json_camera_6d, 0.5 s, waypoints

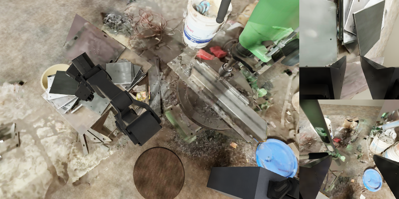R 626 -43 517, 30 -40 87, 92 38 -14, 86. L -288 -85 763, -54 -8 84, -68 -54 -49, 28. Camera 738, -1 -38 -93
{"right": {"position": [0.626, -0.043, 0.517], "rotation": [0.271, -0.836, -0.478, 0.916, 0.376, -0.139], "gripper": 0.086}, "left": {"position": [-0.288, -0.085, 0.763], "rotation": [-0.494, 0.837, -0.236, -0.683, -0.541, -0.490], "gripper": 0.028}}

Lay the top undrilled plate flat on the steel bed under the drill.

{"right": {"position": [0.626, -0.043, 0.517], "rotation": [0.270, -0.835, -0.479, 0.917, 0.375, -0.138], "gripper": 0.086}, "left": {"position": [-0.216, -0.087, 0.772], "rotation": [-0.902, 0.409, -0.140, -0.368, -0.897, -0.246], "gripper": 0.028}}
